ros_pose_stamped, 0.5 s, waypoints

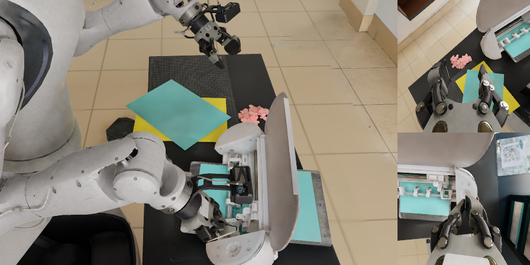R 354 -332 148, 62 -14 -78, -21 -98 1, 0. L 486 168 222, 59 -54 -60, -73 -67 -11, 66. Camera 220 -718 808, 14 71 -69, 98 -19 0
right_pose: {position: {x: 0.3538, y: -0.3319, z: 0.1478}, orientation: {x: 0.937, y: -0.098, z: 0.332, w: 0.039}}
right_gripper: {position: 0.0000}
left_pose: {position: {x: 0.4858, y: 0.1683, z: 0.2218}, orientation: {x: 0.810, y: -0.381, z: 0.424, w: 0.133}}
left_gripper: {position: 0.0662}

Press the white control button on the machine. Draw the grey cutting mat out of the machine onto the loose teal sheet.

right_pose: {position: {x: 0.3514, y: -0.3303, z: 0.1235}, orientation: {x: 0.951, y: -0.137, z: 0.273, w: 0.039}}
left_pose: {position: {x: 0.4936, y: 0.1134, z: 0.2187}, orientation: {x: 0.776, y: -0.456, z: 0.408, w: 0.152}}
left_gripper: {position: 0.0493}
